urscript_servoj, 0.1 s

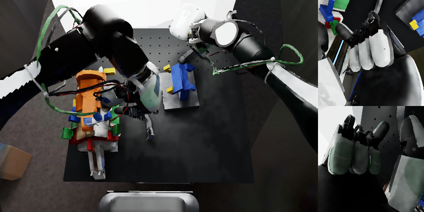R joints -17 -96 112 -131 17 33, 630 -86 46, -3 3 -100, -74 -67 0, 21, tips 40 95 68, 43 51 75, 23 76 1, 39 72 -12, 53 71 -25. L joints -5 -81 73 -13 81 100, 368 127 149, -57 58 -58, 6 -68 -73, 15, tips 33 -93 74, 36 -56 80, 15 -76 10, 30 -76 -4, 44 -76 -15. Camera 144 0 700, 39 3 -92, 2 -100 -3
servoj([-0.2992, -1.6799, 1.9484, -2.2787, 0.2955, 0.5758]) # right
rq_move(199) # right
set_thumb([0.040, 0.095, 0.068]) # right
set_index([0.043, 0.051, 0.075]) # right
set_middle([0.023, 0.076, 0.001]) # right
set_ring([0.039, 0.072, -0.012]) # right
set_little([0.053, 0.071, -0.025]) # right
servoj([-0.0834, -1.4192, 1.2800, -0.2203, 1.4121, 1.7368]) # left
rq_move(214) # left
set_thumb([0.033, -0.093, 0.074]) # left
set_index([0.036, -0.056, 0.080]) # left
set_middle([0.015, -0.076, 0.010]) # left
set_ring([0.030, -0.076, -0.004]) # left
set_little([0.044, -0.076, -0.015]) # left

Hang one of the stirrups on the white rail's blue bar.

servoj([-0.3274, -1.7004, 1.9838, -2.1558, 0.2898, 0.4507]) # right
rq_move(183) # right
set_index([0.043, 0.052, 0.075]) # right
rq_move(197) # left
